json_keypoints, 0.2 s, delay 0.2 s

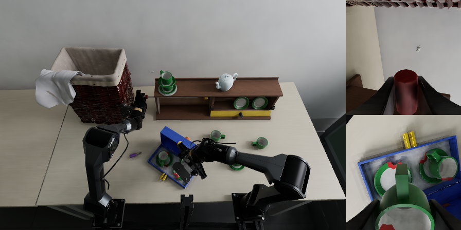R 152 -36 149, 14 31 -94, 77 57 30, 51. L 527 162 150, 95 -9 -31, 31 -2 95, 23. Camera -158 4 998, 55 0 -83, -3 -100 -3
{"right": {"points": [134.8, -72.6, 261.4, 124.5, -55.8, 137.8, 179.2, -15.4, 159.4]}, "left": {"points": [412.9, 172.2, 187.4, 533.1, 161.4, 170.6, 520.0, 162.1, 130.1]}}

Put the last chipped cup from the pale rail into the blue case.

{"right": {"points": [152.6, -21.3, 203.9, 147.7, -46.6, 82.8, 176.6, 6.9, 85.8]}, "left": {"points": [412.7, 180.2, 187.4, 531.7, 173.5, 165.7, 521.7, 173.8, 135.1]}}
